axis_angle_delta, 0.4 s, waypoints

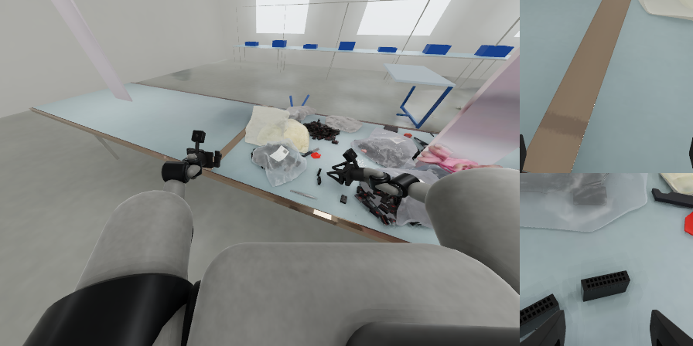R 545 -276 59, 65 59 -48, 71 -70 11, 46. L 580 281 125, 88 -15 -44, -17 -99 0, 89. Base. Camera 62 58 534, 70 0 -71, 0 -100 0

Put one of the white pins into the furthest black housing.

right position: 1.8 -2.8 0.9; rotation: -0.17 -0.27 -0.95 24.1; gripper: 4.7
left position: 0.0 0.0 0.0
